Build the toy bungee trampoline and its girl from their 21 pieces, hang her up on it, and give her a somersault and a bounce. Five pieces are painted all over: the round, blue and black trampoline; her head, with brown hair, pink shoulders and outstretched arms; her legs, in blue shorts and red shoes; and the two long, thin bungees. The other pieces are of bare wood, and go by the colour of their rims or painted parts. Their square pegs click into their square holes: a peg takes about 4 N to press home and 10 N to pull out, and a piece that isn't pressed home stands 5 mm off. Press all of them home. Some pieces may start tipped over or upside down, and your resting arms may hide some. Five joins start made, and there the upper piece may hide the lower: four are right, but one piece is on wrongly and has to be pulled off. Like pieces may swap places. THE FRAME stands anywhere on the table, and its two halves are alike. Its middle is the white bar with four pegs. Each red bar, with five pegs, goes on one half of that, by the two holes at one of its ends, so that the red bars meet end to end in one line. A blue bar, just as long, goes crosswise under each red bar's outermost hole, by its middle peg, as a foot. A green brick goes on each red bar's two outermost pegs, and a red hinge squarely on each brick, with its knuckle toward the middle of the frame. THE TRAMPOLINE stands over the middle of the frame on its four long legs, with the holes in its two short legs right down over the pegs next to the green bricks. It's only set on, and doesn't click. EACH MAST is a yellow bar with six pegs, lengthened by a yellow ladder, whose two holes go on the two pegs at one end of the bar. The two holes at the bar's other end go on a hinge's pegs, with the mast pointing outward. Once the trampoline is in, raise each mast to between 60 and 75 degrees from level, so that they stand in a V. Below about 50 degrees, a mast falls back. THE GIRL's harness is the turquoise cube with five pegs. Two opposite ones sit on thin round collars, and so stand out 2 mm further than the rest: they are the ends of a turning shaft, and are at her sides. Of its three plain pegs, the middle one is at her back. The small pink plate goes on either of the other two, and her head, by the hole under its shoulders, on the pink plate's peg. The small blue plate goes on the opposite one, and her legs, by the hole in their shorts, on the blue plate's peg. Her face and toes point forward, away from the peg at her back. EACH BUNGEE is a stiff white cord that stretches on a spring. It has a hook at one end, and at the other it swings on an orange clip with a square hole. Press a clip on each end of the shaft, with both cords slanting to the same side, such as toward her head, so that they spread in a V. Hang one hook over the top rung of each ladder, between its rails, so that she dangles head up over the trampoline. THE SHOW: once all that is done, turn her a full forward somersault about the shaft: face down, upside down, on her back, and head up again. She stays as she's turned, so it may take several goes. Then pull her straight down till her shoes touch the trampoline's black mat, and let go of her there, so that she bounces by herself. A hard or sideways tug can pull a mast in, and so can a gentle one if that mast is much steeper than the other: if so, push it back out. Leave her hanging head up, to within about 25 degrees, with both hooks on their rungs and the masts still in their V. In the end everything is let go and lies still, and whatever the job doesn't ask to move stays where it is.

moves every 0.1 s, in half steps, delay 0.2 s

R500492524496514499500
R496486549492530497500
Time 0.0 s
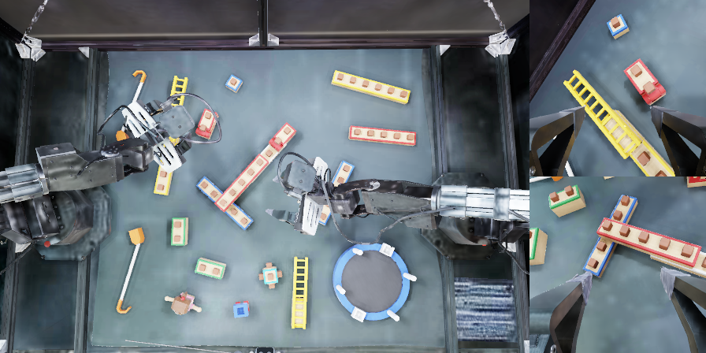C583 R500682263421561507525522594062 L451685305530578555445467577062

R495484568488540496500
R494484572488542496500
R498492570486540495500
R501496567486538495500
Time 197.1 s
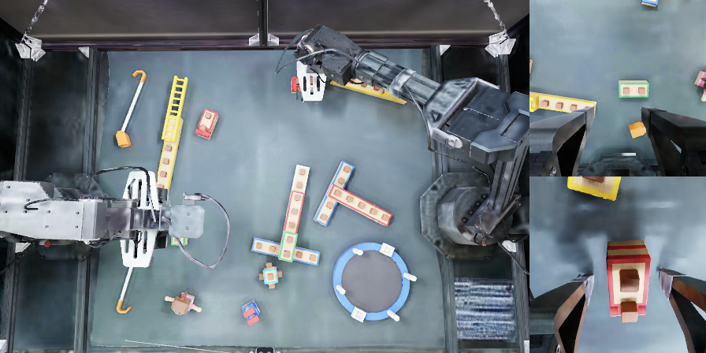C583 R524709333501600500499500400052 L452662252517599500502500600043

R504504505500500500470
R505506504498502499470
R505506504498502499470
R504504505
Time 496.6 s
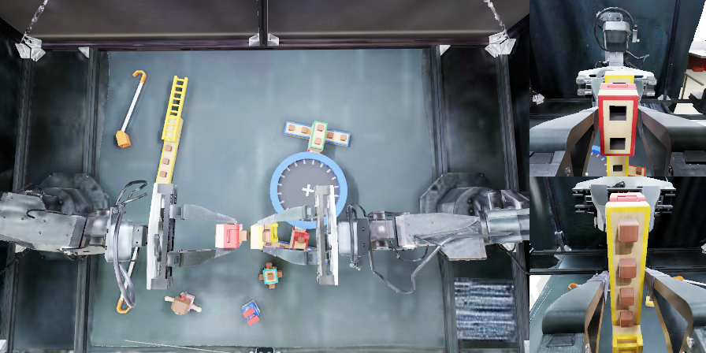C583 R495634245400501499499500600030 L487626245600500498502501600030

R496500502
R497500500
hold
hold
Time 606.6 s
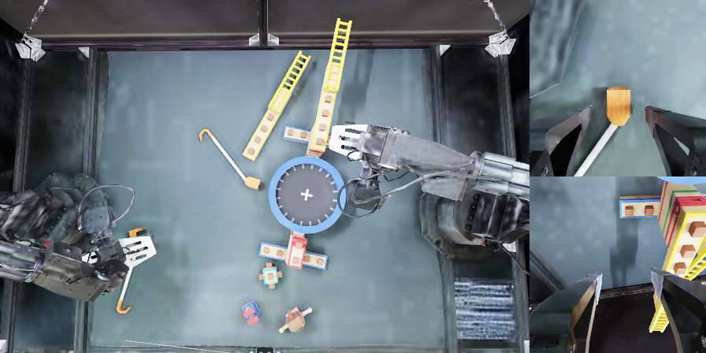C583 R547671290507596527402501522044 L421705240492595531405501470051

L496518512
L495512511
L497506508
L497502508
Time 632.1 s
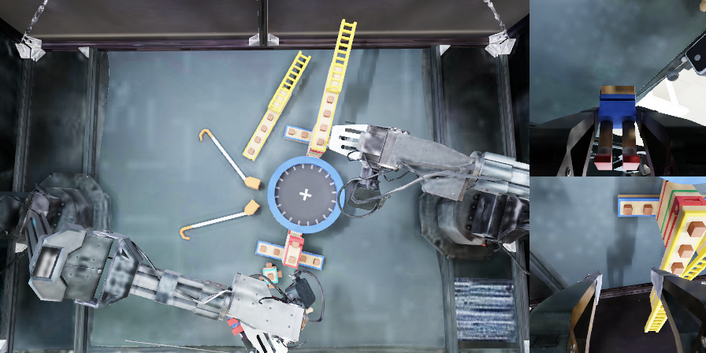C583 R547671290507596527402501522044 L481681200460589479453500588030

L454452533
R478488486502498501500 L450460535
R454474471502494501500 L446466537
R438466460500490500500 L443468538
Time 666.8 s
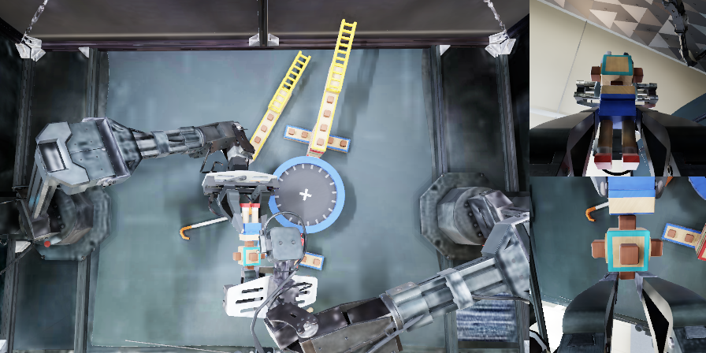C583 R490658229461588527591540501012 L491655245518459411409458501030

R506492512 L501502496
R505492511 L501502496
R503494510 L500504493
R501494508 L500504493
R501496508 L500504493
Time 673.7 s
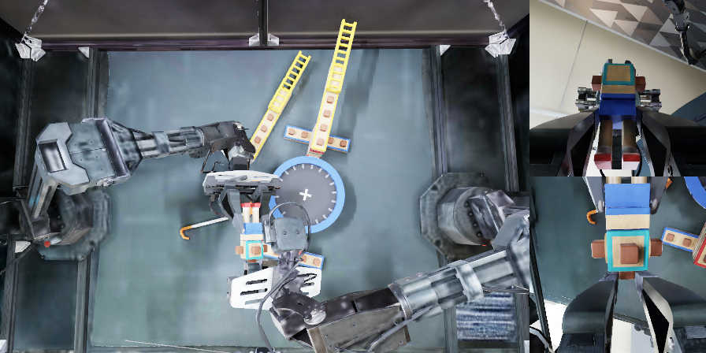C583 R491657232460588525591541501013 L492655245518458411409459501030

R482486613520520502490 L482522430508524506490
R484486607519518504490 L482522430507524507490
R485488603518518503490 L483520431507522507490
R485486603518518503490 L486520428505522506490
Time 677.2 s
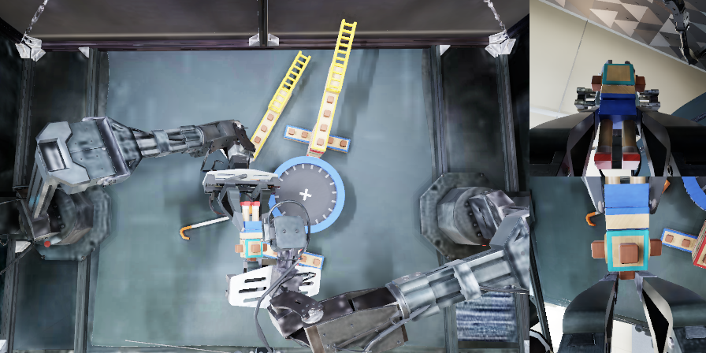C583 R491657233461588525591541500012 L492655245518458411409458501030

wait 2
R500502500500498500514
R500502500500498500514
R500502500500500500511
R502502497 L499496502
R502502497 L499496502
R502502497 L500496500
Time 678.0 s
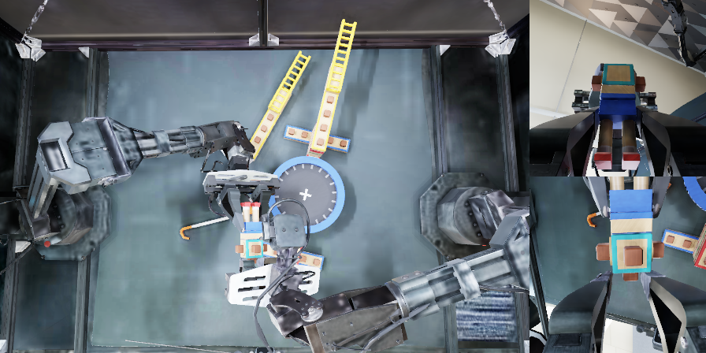C583 R490657233460588525591541499025 L492656245519458411410457501030

R502502497 L499496502
R517472487 L499496502
R530440480 L499496502
R526444482 L498496499
R516462482 L499496502
R508484476499494502500 L500494510
R504494474499492502500 L503494520498494496490
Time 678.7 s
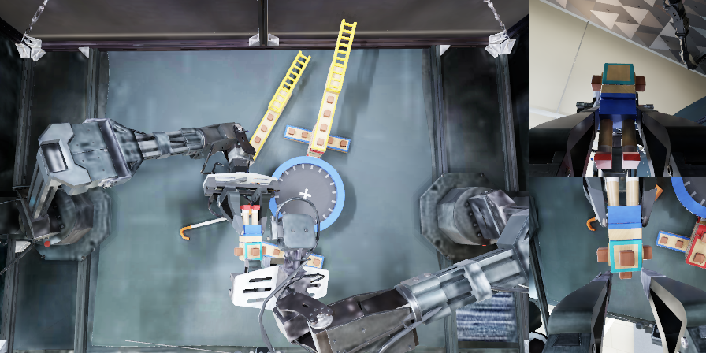C583 R493651234462589528592540497025 L491656243517459410410456503030

R503494475499492502500 L503494520498492496490
R503496475499492502500 L504494522498492496490
R505496476497494500500 L505494524500492497490
R504496474497492500500 L505492524500492497490
R503496475497492500500 L505494524498492496490
R503494475499494502500 L504492522498492496490
R505494476499494502500 L505494524498492496490
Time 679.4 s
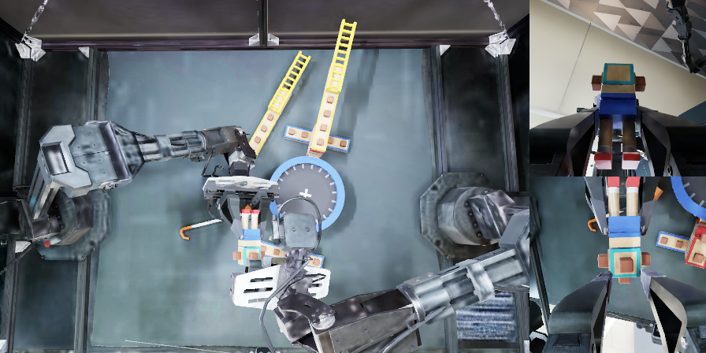C583 R494650235462588527592540497025 L491656242516459410410456504030

R505496476499494502500 L505492524498492496490
R503498475497494500500 L505492524498492496490
R503498475497494500500 L505494524500492497490
R503496475497494500500 L505494524500492497490
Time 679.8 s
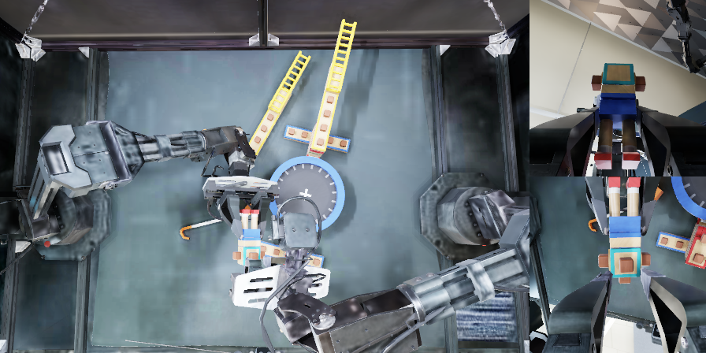C583 R493649235462588528592540497025 L491656242516459410410456504030

R506498475497494500500 L504492522498492496490
R505498476497494500500 L504492522498492496490
R503500475497494500500 L505494524500492497490
R503500475497494500500 L505494524501492496490
R505498476499494502500 L505492524499492494490
R505500476499494502500 L504492522498492496490
R505498476497494500500 L505494524500492497490
R506500475497494500500 L505492524500492497490
R506502475498494499500 L505492524499492494490
R505500476 L505492524499492494490
R504500488500496500500 L491504523502488511490
R501500498500500500500 L478516524503486527490
R501500496 L475526524503486537490
R501500491 L479530529503484537490
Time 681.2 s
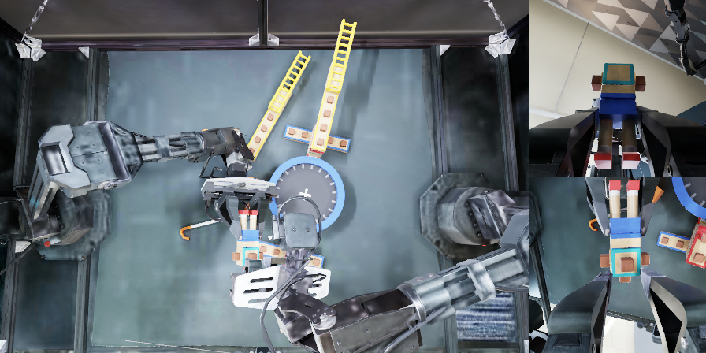C583 R493649235462588527591540497025 L490657241517459410411454504030

R502500484 L483536527503486540490
R500500483 L482538524503486540490
R500500483 L480542525503486540490
R500500483 L477544525503486540490
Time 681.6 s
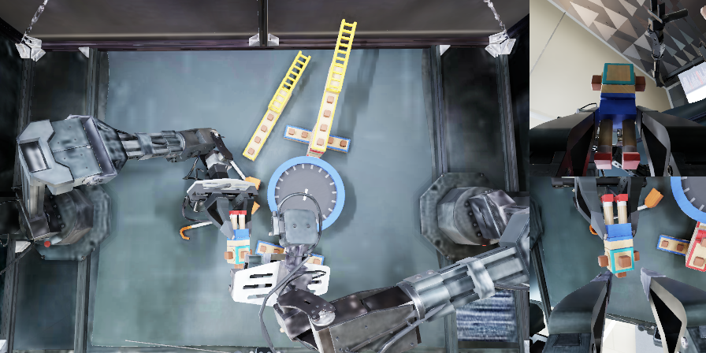C583 R493649236462588528591540496025 L485666241531469410428431499030

R493510483495504494500 L472546522503486540490
R485518484492514487500 L468546521501486540490
R478544496491524481500 L461546516501486540490
R475562511491530479500 L455548514502486541490
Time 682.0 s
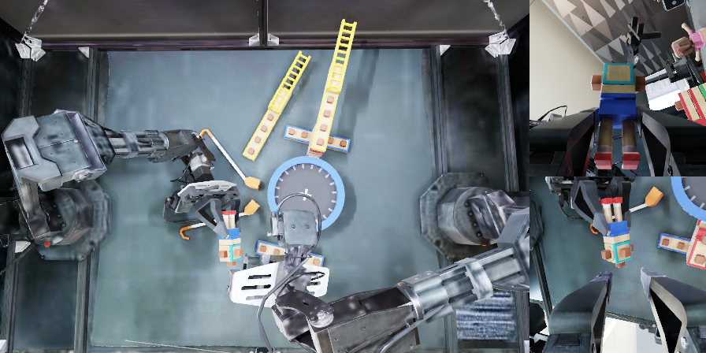C583 R493649236464589528592539494025 L480675241541480411448414495030

R479570519492530480510 L444540506502488538490
R483572520494528481510 L436534500501490536490
R486558512495520484506 L446524500500492527490
R489556509496518485507 L444506492499494514490
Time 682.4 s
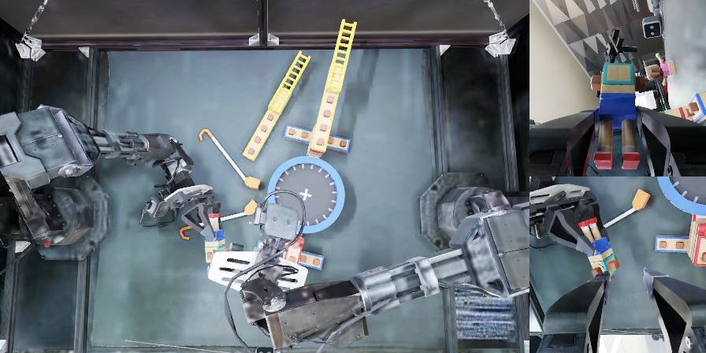C583 R489658240480593530593528475032 L470683240548493412471405492030

R490558510496520485507 L440490481501498506490
R492562511496520485500 L436484476
R493568517495522484507 L444468472501500488490
R495574521495526484506 L451456472500502476490
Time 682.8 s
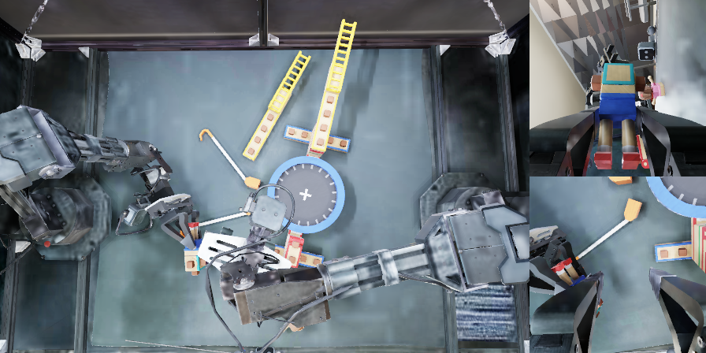C583 R486667244492595530590520462041 L459684235547498412480402491030

R498564516496522485500 L463456476499502474490
R501566516496520485505 L472458477498502476490
R502572514496522485505 L478456479497500473490
R502568514496522485500 L482458484497500473490
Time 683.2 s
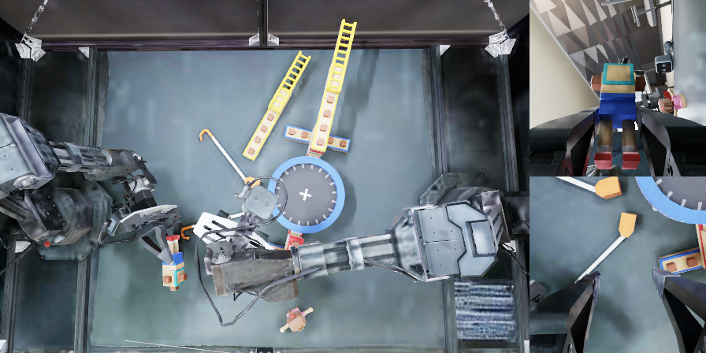C583 R485678250505596529585511449048 L451678228543493410467406491030

R507570517496518485500 L485460487497500473490
R511574515497518488500 L489460487498498472490
R511574513497516488500 L489460487497498473490
R510550503497510490500 L487454483496498468490
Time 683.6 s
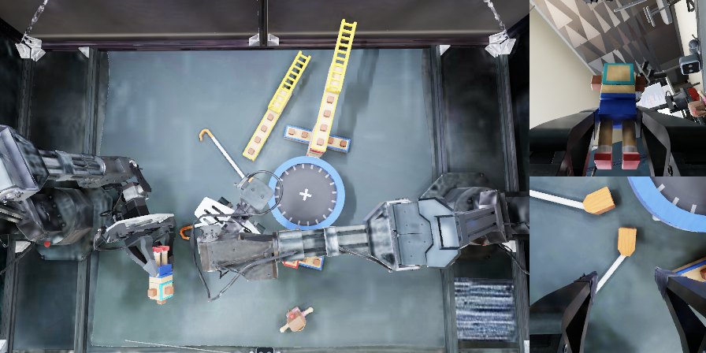C583 R486690255516595526578504438051 L447671223538486409451413493030

R507528493499504494500 L486448482494498461490
R505510486 L485444477492498460490
R505508484 L485444477492498460490
R505508484 L488446476492498460490
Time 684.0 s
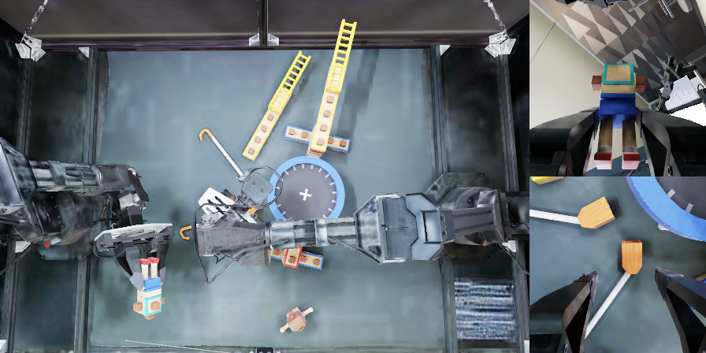C583 R487697258521595525574501433051 L444662218531477408433425496030

R505508484 L491452479490496463490
R505508484 L496464485493494473490
R505506484 L501474488492494480490
R505508484 L504480491495494484490
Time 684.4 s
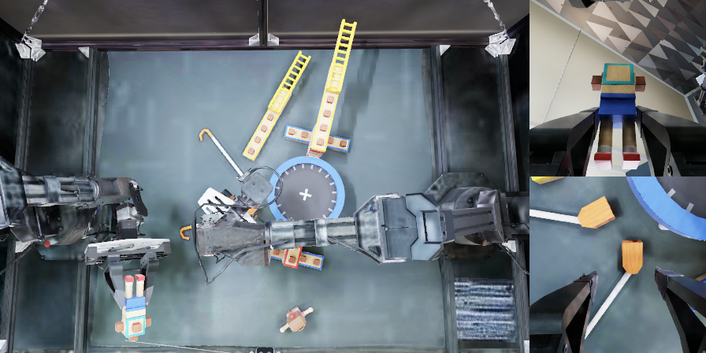C583 R486697258521595525574501433051 L440654212522467408418443501030

R505506484 L504482488495494486490
R505508484 L506486492495494489490
R505506484 L508486496495492489490
R505506484 L508488499495492489490
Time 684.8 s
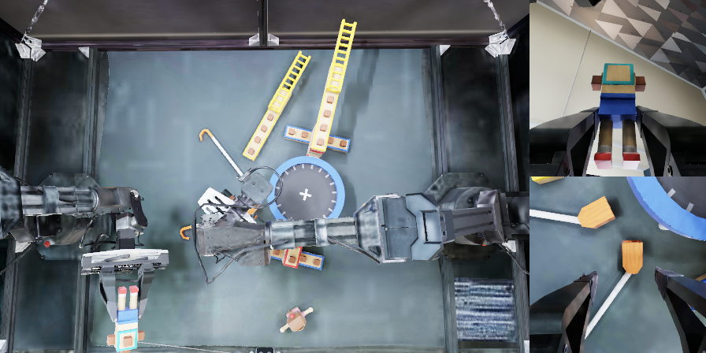C583 R486697258521595525574501433051 L439650208519462409413451503030

R505506484 L508488499497494490490
R505508484 L508488499497494490490
R505506484 L510490500496494492490
R505506484 L513494507496492495490
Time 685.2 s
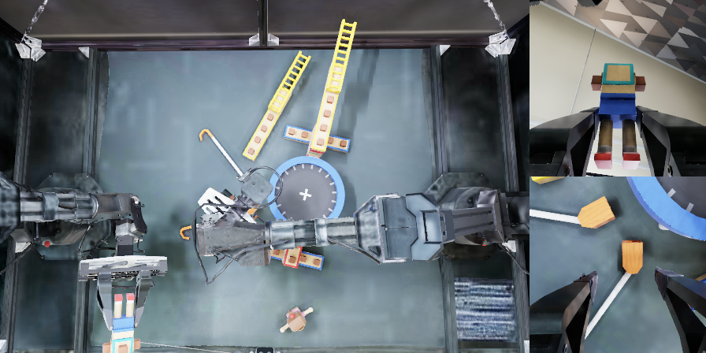C583 R486697258521595525574501433051 L438649206517460410411455504030

R505506484 L515496511498492496490
R505508484 L513498512500492497490
R505506484 L513498512500492497490
R505506484 L513500512500492497490
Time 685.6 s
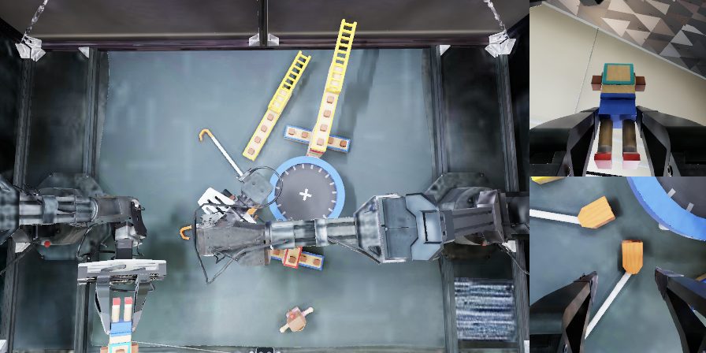C583 R486697258521595525574501433051 L437648204515459410410457504030

R505506484 L515500511498492499490
R505508484 L513500512498492499490
R505506484 L513500512498492499490
R505506484 L513500512498494499490
R505506484 L513500512498494499490
R505508484 L513500512498494499490
R505506484 L513500512498492499490
R505506484 L515500511500492497490
R505506484 L516500512500492497490
R505508484 L515500511500494500490
R505506484 L515500511500494500490
R505506484 L513500512500492497490
R505506484 L513500512498494499490
R505508484 L513500512498494499490
R505506484 L513500512498492499490
R505506484 L513500512498492499490
R505506484 L516500512498492499490
R505508484 L515500511498494499490
R505506484 L513500512498494499490
R505506484 L513500512498494499490
R511524488 L513500512500494497490
R515538493 L513500512500494497490
R516538495498498499500 L516500512500492497490
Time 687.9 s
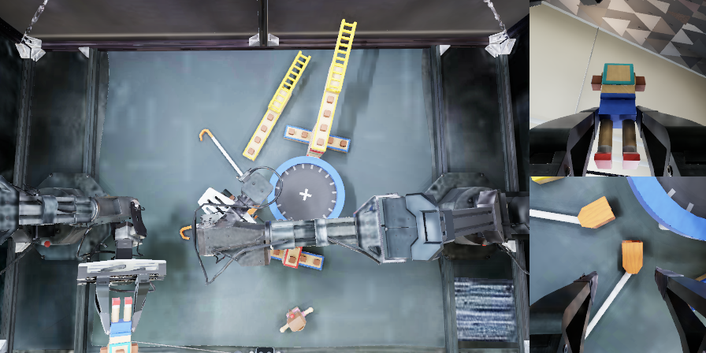C583 R486697258521595525574501433051 L437648204516458410410457504030

R514520495 L516500512498492499490
R509514494 L516500512498492499490
R507510493 L513500512498492499490
R509510494 L515500513500492500490
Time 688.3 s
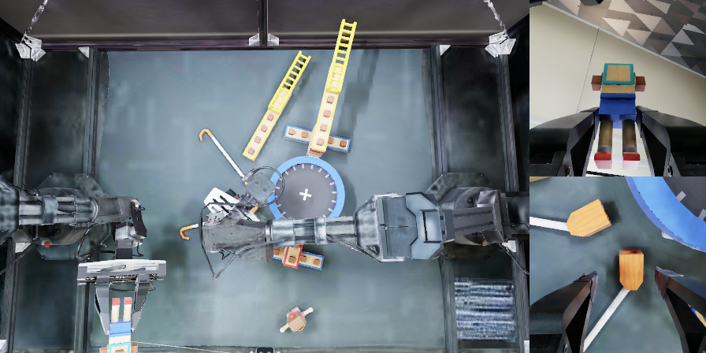C583 R489704258522594525575500434051 L437648204515459410410457504030

R507506493 L513500512500492500490
R506504495 L513500512498492499490
R506506495 L513500512498494499490
R506506492 L513500512498494499490
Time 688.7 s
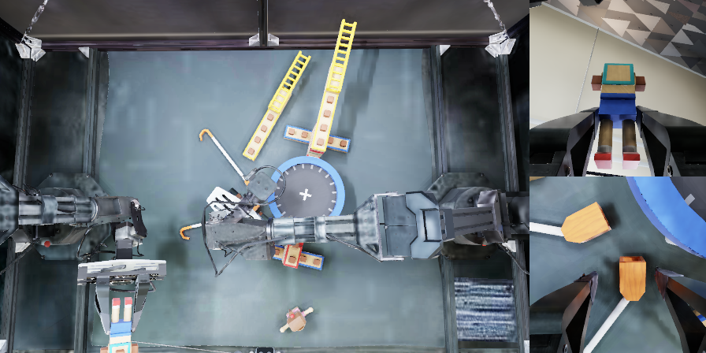C583 R489708259522594525575500434051 L437648204515459410410458504030

R506500492 L513500512498492499490
R505496489 L513500512498492499490
R505492489 L513500512500492500490
R504492491 L513502512500494500490
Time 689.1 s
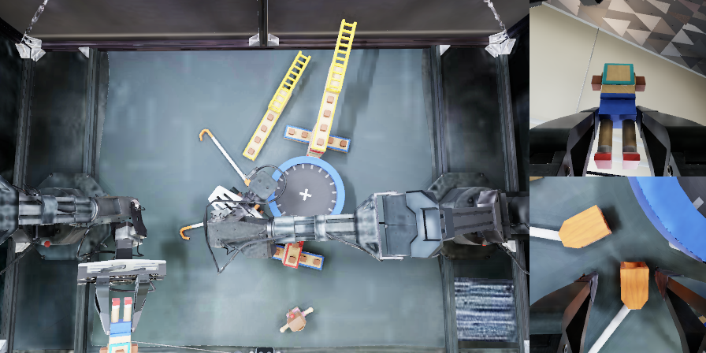C583 R490710260522594525575500434051 L437647204515459410410458504030

R504492491 L513500512498494499490
R505492489 L513502512498494499490
R505492489 L515500513498492499490
R505492489 L515500513498492499490
R504492488 L516500512500492500490
R504492488 L516500512500492500490
R503492490 L513500512498492499490
